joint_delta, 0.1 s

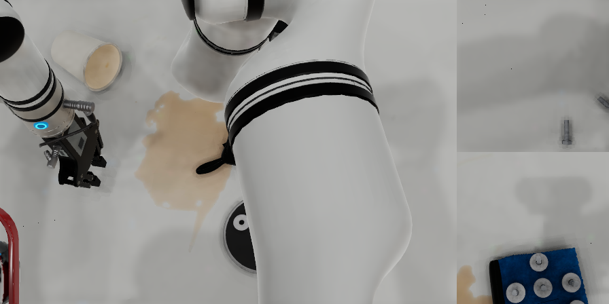R joints 99 99 -35 67 128 -22 -96, 393 -153 59, 20 -9 -97, -40 -92 0, 13. L joints -75 -104 157 45 -88 -62 -128, 362 102 47, 1 0 -100, 98 -19 1, 20. Camera -16 -213 871, 43 15 -89, 3 -99 -15

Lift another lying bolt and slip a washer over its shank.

R543474495583513522548516 L513496502485500507515499
